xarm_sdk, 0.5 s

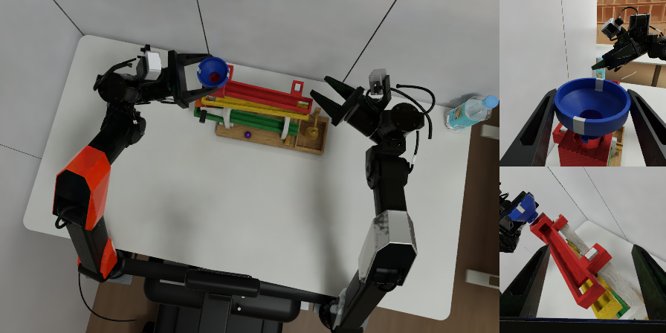R 492 -125 297, 44 90 -2, 73 -37 -57, 71. L 455 105 345, 34 -92 19, -93 -36 -3, 63. Camera 163 -35 1047, 17 3 -98, 21 -98 1
right.set_servo_cartesian([491.9, -125.1, 297.0, -92.3, -55.1, -24.2])
right.set_gripper_position(642)
left.set_servo_cartesian([454.7, 105.3, 344.7, -9.6, -78.8, 120.2])
left.set_gripper_position(572)

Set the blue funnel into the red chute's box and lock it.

right.set_servo_cartesian([491.6, -125.0, 297.1, -92.2, -55.2, -24.3])
right.set_gripper_position(651)
left.set_servo_cartesian([456.2, 106.6, 338.4, -8.2, -79.9, 117.9])
left.set_gripper_position(204)
